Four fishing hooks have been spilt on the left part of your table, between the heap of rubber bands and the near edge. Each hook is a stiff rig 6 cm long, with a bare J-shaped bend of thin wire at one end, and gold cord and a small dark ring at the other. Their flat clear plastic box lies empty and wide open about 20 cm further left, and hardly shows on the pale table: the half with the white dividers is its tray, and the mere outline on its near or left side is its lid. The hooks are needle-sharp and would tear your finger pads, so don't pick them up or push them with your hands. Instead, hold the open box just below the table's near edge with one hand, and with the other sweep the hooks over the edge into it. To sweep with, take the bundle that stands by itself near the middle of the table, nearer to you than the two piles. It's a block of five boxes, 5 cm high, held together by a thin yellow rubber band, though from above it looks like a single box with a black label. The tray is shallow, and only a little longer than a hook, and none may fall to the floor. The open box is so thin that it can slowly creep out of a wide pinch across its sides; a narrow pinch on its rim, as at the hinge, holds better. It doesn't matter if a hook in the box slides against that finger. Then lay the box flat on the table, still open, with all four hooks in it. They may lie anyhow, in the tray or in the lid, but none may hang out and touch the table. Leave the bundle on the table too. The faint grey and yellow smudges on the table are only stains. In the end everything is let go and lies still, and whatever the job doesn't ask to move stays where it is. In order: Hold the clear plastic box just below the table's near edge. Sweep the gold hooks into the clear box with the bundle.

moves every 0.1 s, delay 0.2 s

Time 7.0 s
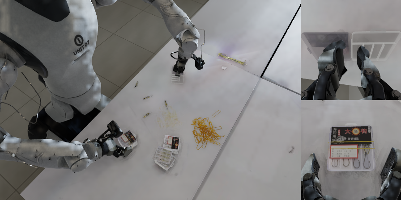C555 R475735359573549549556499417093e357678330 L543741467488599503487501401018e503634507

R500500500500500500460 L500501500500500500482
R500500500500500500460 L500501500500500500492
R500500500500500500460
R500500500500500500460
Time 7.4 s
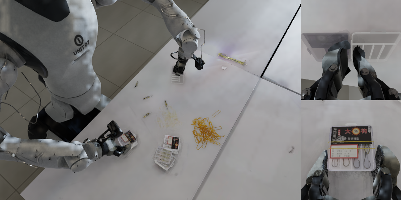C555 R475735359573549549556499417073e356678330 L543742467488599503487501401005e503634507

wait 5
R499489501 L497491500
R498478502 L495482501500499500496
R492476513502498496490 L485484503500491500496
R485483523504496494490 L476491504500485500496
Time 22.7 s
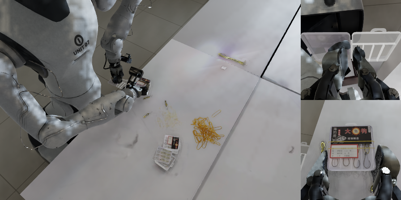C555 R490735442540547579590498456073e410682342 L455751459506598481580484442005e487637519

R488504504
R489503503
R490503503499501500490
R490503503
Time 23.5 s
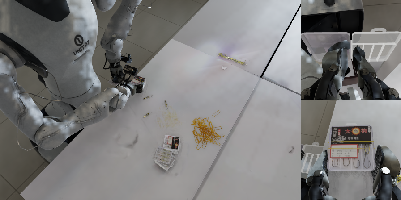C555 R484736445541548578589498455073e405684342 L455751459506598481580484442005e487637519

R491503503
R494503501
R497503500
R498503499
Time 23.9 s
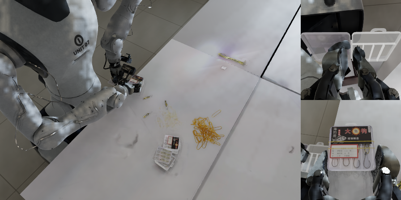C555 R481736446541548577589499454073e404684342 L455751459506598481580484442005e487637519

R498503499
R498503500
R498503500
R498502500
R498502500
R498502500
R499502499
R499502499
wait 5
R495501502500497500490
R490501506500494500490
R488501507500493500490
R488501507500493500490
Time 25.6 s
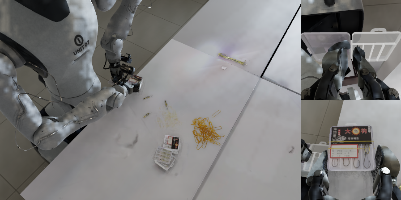C555 R479736447538548579591499458073e404684342 L455751459506598481580484442005e487637519

R497495503499496500490
R506489499
R516489489500505500490
R525490481502509499490
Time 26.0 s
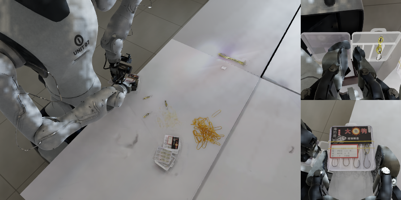C555 R476736448532550581593499464073e405684341 L455751459506598481580484442005e487637519

R528491476502512499490 L499500498
R529490475502513499490 L498500497
R526490479502511499490 L497500496
R526491479501511498490 L498500497
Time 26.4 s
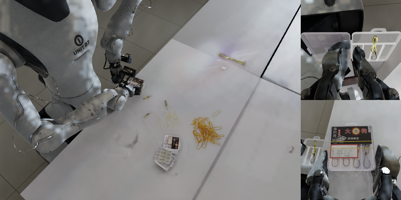C555 R485735438544550575587499450073e403683339 L455751459506598481580484442005e487637519

R528491477501512498490 L499500498
R525491478502511499490e494503502
R526490478502511499490e494503504
R528491476501513499490
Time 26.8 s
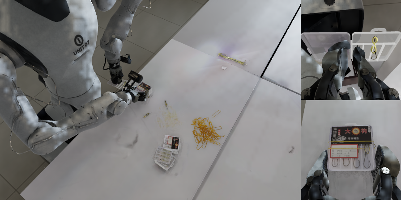C555 R494734429555550567578498437073e402684338 L455751458506598481580484442005e487638519

R524491479501511499490
R523492479502510499490
R527493476502512499490
R521492484501509498490
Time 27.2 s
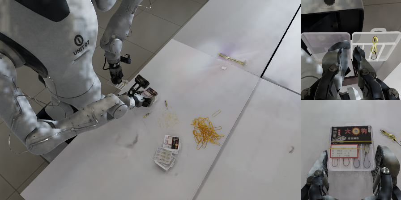C555 R502734420564550558568499426073e400684338 L455751458506598481580484442005e487638519

R512496496502504498490
R508502501
R507503500
R505502500
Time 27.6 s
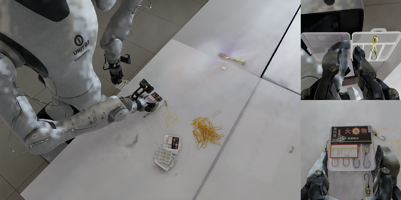C555 R507736415569549553562499421073e400685339 L455751458506598481580484442005e487638519

R500502503
R496502506
R492502510
R489502515
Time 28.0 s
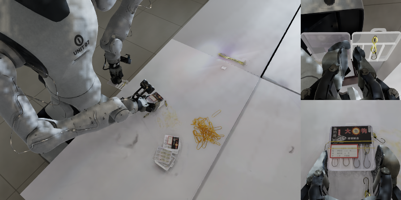C555 R508736415570547553561498421073e400685340 L455751458506598481580484442005e487638519

R485502519500497501490
R483502521500496501490
R481502524500496501490
R479501526500496501490
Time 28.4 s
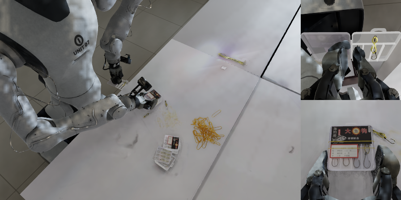C555 R503736421569547555563498422073e399686341 L455751458506598481580484442005e487638519

R476501529500495501490
R475501529500494501490
R476501528501491501490e495503508
R500500500500500500490
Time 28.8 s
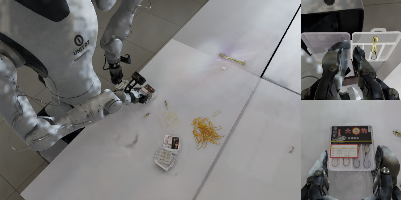C555 R496736430566548558567498426073e397687343 L455751458506598481580484442005e487638519

R500500500500500500490
R504500495
hold
hold
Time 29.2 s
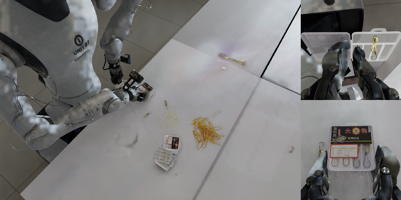C555 R494736432564548560570497428073e396687344 L455751458506598481580484442005e487638519

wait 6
R497500504500498500490 L500500501
R493500509500496500490 L499500501
R490500513501495501490
R489501515501495501490
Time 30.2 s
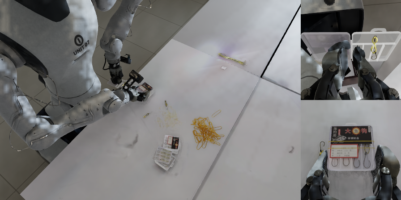C555 R494736433563548562571497430073e396687344 L454751458506598481580484442005e487638519

R489501515500494501490
R487501515500493501490
R486501515500491501490
R485501515500490501490
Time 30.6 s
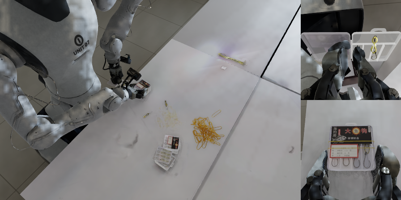C555 R490736438557548566577498436073e398687344 L454751458506598481580484442005e487638519

R487501513500491500490
R492500508500494500490
R493501506500495501490
R492500507500495501490
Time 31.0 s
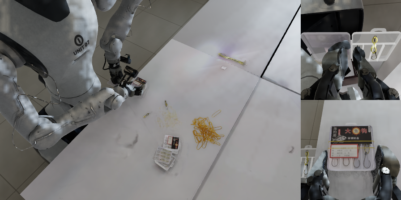C555 R485736442549548573583498445073e399686344 L454751458506598481580484442005e487638519

R492500507500496500490
R492501507500496500490
R491501508501495500490
R491500508501495500490
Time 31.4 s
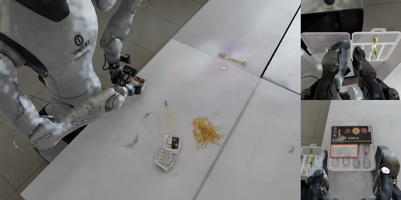C555 R483736443545548575586498450073e401686343 L454751458506598481580484442005e487638519

R494501505500497501490
R496501503
R497501502
R497500502
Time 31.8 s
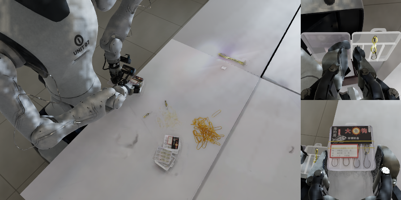C555 R482736445542548577588498453073e401686343 L454751458506598481580484442005e487638519

R497500502
R497500502
R498500502
R498500502
R498500501
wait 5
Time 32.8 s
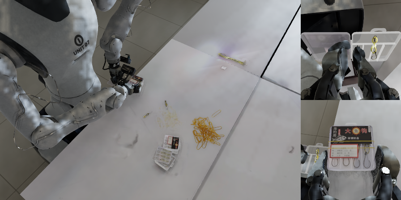C555 R481736445541548577589499453073e401686343 L454751458506598481580484442005e487638519

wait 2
R497500502500498500490
R493500504500496499490
R492500505500495499490
R492500505500495500490
R493500505500495500490
R493500505500495500490
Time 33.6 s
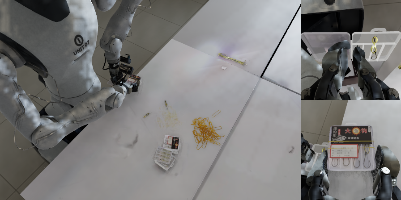C555 R477736447536548580591499459073e402685343 L454751458506598481580484442005e487638519

R500494502
R507488498
R521488489500502499490
R533489481501505498490
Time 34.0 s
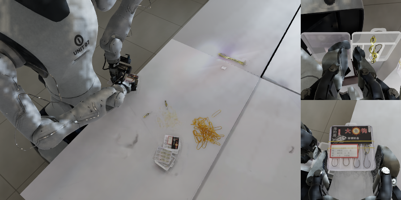C555 R475736448531550581593500464073e403685342 L454751458506598481580484442005e487638519

R527492485501504498490
R526491487501504498490 L501500502
R531490484502505498490 L503500503
R538489479502506497490 L503500504
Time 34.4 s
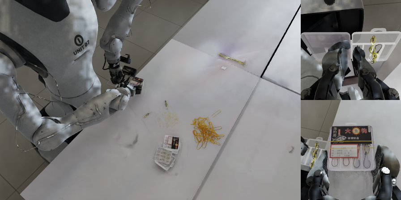C555 R483735441535550579592500460073e406684341 L454751458506598481580484442005e487638519

R527490486501504498490 L503500502
R527490487501504498490 L503500502
R531490484502504498490 L503500503
R537489478502505498490 L504500503
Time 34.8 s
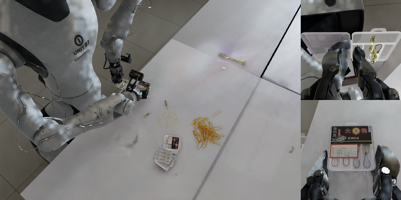C555 R492735434539550577589499455073e408682340 L455751460506598481580484442005e487636519

R528489485501504498490e507498504 L503500502
R528489487501504498490e507498505 L502500500
R531490485502505498490
R536490479502506498490
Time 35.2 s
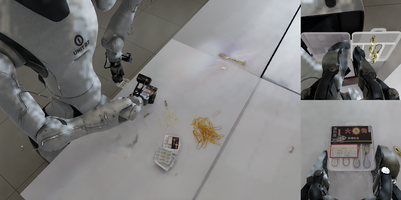C555 R502735426543551575587499450073e412681340 L456751461506598481580484442005e488635519

R527489486502504498490
R527489486501504498490
R531489484502504498490
R537488479502505497490
